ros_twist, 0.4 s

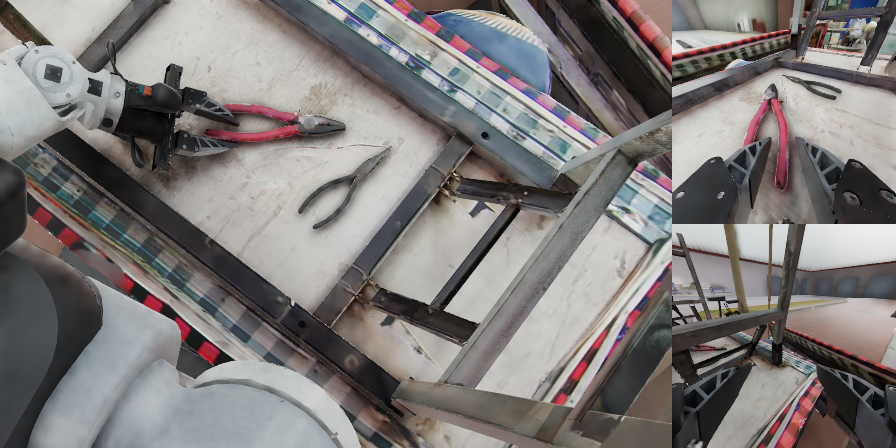R 253 -503 799, 84 47 -26, 49 -87 0, 80. L 350 93 584, 33 -80 -50, -92 -38 -1, 29. Camera 51 -234 1721, 22 11 -97, 47 -88 0

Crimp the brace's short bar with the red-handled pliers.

right_twist: {linear: {x: 0.000, y: 0.000, z: 0.000}, angular: {x: 0.00, y: 0.00, z: 0.00}}
right_gripper: {position: 0.080}
left_twist: {linear: {x: -0.002, y: 0.001, z: -0.015}, angular: {x: 0.00, y: 0.00, z: 0.00}}
left_gripper: {position: 0.029}
